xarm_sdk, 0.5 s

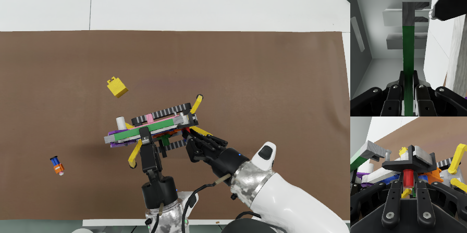R 470 -41 255, 53 62 -57, 15 -74 -66, 20. L 473 70 319, 97 26 -3, -3 0 -100, 14. Camera 462 0 748, 11 0 -99, 0 -100 0
right.set_servo_cartesian([469.9, -40.8, 254.6, -131.2, -29.2, -17.4])
right.set_gripper_position(196)
left.set_servo_cartesian([473.0, 70.0, 319.5, -91.8, 0.3, -74.9])
left.set_gripper_position(136)

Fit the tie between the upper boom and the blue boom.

right.set_servo_cartesian([470.1, -40.9, 254.8, -131.2, -29.3, -17.5])
right.set_gripper_position(0)
left.set_servo_cartesian([475.0, 69.7, 304.2, -93.9, 0.1, -75.0])
left.set_gripper_position(0)
